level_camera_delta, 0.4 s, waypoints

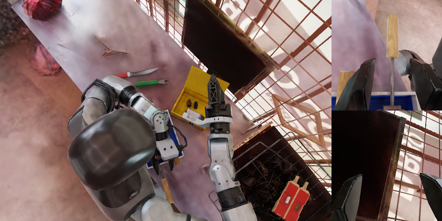R 130 580 223, -2 0 100, -34 -94 -1, 65. L -6 780 10, 11 48 -87, -93 -25 -26, 40. Camera 867, 0 97 25, 100 0 0

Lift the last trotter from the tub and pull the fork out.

R489506505502465454499 L500500500500500500501
